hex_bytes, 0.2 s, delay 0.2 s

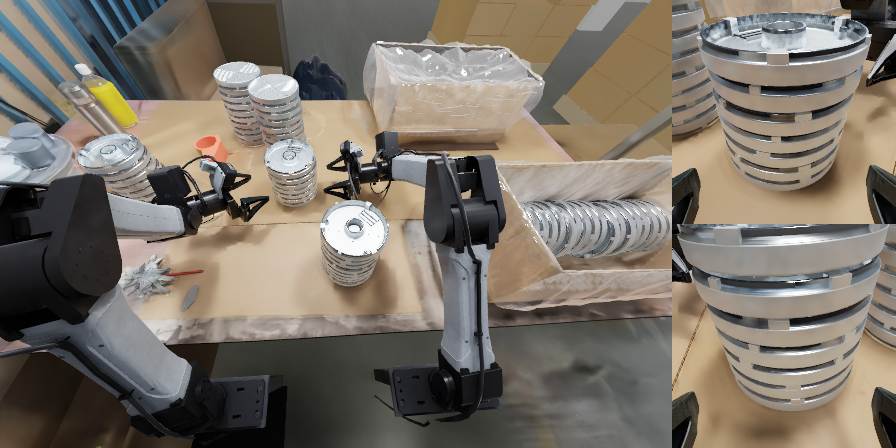R -4 474 466, -97 24 4, 5 4 100, 97. L -207 454 402, 75 22 62, 64 0 -77, 97. Camera 548, 2 84 54, 100 -3 0

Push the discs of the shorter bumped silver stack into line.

7FA7FB8068008008000117FB7FF801800800800002
